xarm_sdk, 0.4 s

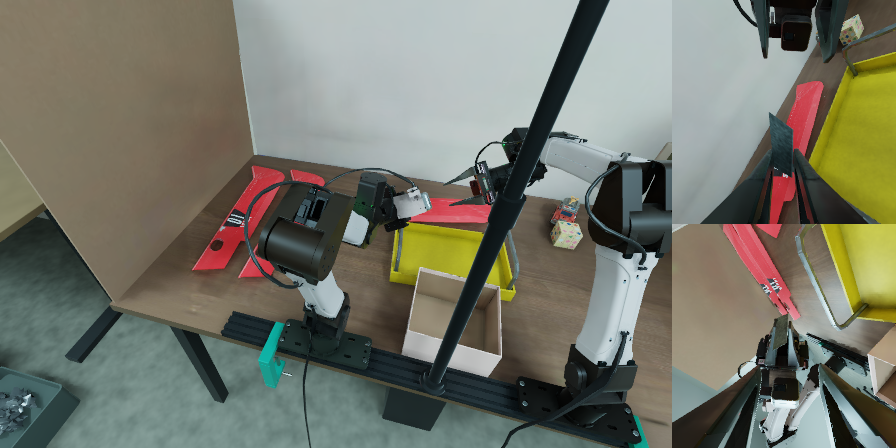R 358 28 235, -17 88 -45, -50 -47 -73, 45. L 348 122 194, 81 -54 -24, -53 -49 -69, 16. Camera -355 126 725, 72 20 -67, 27 -96 0
right.set_servo_cartesian([357.7, 27.6, 235.2, -121.6, 31.1, -6.9])
right.set_gripper_position(412)
left.set_servo_cartesian([347.8, 122.3, 194.3, -109.0, -43.4, -110.5])
left.set_gripper_position(142)

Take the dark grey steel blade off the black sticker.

right.set_servo_cartesian([350.1, 38.3, 234.5, -120.6, 35.2, -6.6])
right.set_gripper_position(405)
left.set_servo_cartesian([336.4, 104.2, 205.2, -105.5, -41.8, -118.4])
left.set_gripper_position(0)
